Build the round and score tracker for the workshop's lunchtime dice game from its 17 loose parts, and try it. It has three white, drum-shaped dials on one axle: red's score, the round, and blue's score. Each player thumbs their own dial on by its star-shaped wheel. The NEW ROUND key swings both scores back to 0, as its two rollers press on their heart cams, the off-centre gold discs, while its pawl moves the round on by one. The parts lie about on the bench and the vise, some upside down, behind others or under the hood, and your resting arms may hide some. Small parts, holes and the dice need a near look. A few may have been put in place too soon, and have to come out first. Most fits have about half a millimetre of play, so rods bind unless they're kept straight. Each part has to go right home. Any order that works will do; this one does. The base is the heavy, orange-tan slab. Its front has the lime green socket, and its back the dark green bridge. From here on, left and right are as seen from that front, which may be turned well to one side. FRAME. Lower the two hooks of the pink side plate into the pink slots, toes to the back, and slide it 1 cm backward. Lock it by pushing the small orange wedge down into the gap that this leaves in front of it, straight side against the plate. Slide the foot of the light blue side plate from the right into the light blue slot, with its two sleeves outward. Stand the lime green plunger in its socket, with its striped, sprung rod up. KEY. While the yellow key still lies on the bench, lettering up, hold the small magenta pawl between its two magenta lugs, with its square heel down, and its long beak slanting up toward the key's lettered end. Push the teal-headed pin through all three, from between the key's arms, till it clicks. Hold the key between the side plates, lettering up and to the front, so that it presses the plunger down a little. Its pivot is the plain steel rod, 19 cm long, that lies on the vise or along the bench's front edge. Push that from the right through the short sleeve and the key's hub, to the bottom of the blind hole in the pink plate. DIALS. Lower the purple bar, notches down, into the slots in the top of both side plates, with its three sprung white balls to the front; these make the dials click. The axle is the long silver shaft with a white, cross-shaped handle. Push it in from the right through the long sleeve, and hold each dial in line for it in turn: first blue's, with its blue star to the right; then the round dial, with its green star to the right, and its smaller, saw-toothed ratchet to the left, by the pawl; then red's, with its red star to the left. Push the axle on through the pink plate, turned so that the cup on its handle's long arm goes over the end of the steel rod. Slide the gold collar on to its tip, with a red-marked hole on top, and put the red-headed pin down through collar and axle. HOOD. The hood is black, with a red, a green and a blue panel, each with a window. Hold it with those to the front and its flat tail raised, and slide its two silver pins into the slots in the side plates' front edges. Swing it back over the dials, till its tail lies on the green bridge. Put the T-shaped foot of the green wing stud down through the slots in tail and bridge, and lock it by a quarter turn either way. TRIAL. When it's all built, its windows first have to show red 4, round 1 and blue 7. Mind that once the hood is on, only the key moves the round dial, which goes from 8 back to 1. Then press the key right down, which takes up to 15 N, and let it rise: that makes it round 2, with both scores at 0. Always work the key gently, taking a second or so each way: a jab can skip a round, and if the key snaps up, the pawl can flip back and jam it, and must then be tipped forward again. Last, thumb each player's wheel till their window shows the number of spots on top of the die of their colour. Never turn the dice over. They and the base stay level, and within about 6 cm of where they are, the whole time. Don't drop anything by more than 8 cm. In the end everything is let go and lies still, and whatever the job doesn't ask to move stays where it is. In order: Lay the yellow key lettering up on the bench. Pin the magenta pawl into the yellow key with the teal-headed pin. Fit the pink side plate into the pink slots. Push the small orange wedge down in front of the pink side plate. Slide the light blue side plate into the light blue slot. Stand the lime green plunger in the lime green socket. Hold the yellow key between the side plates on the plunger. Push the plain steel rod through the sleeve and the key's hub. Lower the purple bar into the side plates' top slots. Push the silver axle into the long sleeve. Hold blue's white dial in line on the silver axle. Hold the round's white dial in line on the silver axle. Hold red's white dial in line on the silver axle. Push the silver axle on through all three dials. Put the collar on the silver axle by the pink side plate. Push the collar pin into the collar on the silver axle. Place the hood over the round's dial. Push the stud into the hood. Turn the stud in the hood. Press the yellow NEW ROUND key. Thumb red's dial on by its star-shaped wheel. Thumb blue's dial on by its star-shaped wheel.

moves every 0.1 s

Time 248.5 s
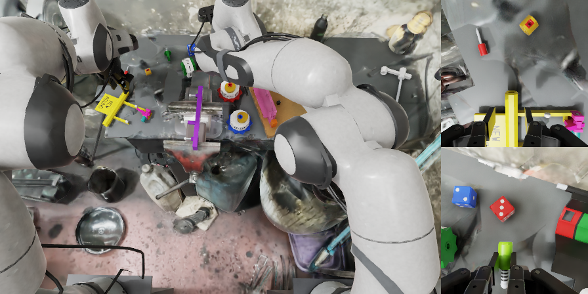C567 R500718423492596528595499531018e549617301 L419721391501600500592499460041e428590291

R502496492497500499490
R502502493497500499490
R502504494497500499490
R502502495497500499490
R501501497
